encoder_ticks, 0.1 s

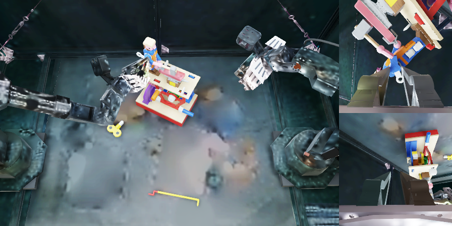R joints -41 -35 41 1 45 -1, 193 -235 231, 40 48 -78, -78 62 -1, 17. L joints 6 10 31 -68 -67 -1, 223 42 243, 89 -45 0, 31 62 -72, 20. Camera -313 -21 961, 45 -1 -89, -1 -100 1
1585,1655,2509,2056,2558,2033,17,2113,2162,2399,1280,1286,2036,20

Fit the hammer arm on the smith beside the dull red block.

1585,1655,2509,2056,2558,2033,17,2122,2167,2389,1280,1290,2057,17
